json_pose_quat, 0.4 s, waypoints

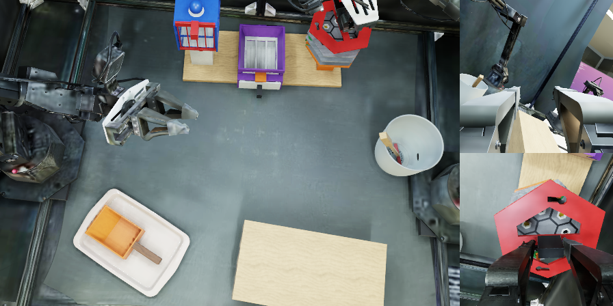R 309 -168 186, 0 0 -100, 95 32 0, 28. L 20 111 280, -13 -96 27, -81 26 53, 33. Camera -225 24 916, 29 2 -96, 10 -99 1
{"right": {"position": [0.309, -0.168, 0.186], "rotation": [0.002, 0.584, 0.812, 0.000], "gripper": 0.028}, "left": {"position": [0.020, 0.111, 0.280], "rotation": [0.723, 0.512, -0.324, 0.332], "gripper": 0.033}}

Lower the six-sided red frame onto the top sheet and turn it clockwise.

{"right": {"position": [0.310, -0.168, 0.179], "rotation": [0.005, 0.584, 0.812, -0.003], "gripper": 0.017}, "left": {"rotation": [0.723, 0.512, -0.323, 0.333], "gripper": 0.034}}
